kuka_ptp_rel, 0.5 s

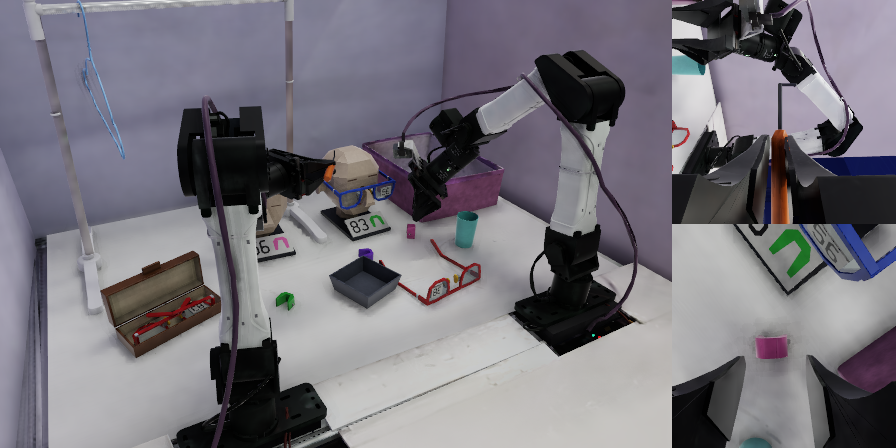R joints 3 99 58 -19 -33 -43, 372 -218 71, 39 57 -72, 82 -57 -1, 44. L joints -18 94 41 57 51 -93, 321 42 247, 35 -94 4, 0 5 100, 12. Camera -466 417 610, 78 -39 -49, -45 -89 1

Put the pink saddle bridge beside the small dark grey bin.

R: PTP_REL {A1 -0.05, A2 -0.02, A3 -0.01, A4 -0.02, A5 0.01, A6 -0.05}
R: GRIP(44.3)
L: GRIP(0.0)
